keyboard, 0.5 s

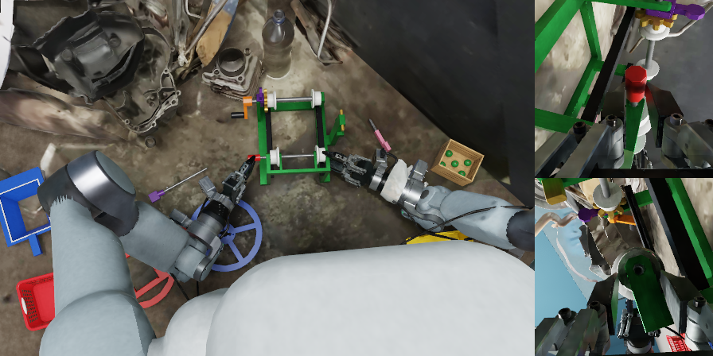R 148 1055 288, -89 13 44, 1 97 -26, 35. L -37 1055 279, 50 21 84, -2 -97 25, 16. Camera 1194, 0 98 22, 100 0 0

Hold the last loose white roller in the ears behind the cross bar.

R> x35 L> d7 x16
